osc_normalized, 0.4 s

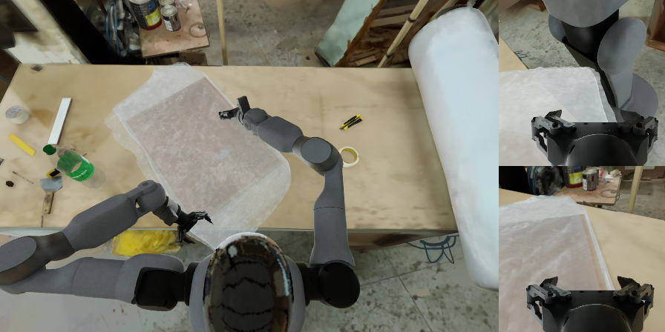R 788 103 42, 66 43 -61, 51 -86 -6, 102. L 174 175 30, -29 -53 -80, -71 68 -20, 102. Camera 18 4 1076, 40 -1 -92, 1 -100 1

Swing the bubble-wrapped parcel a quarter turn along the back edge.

[-0.025, 0.014, -0.014, -0.036, 0.002, 0.012, -1.00, 0.063, 0.121, -0.016, 0.062, -0.029, -0.009, -0.99]
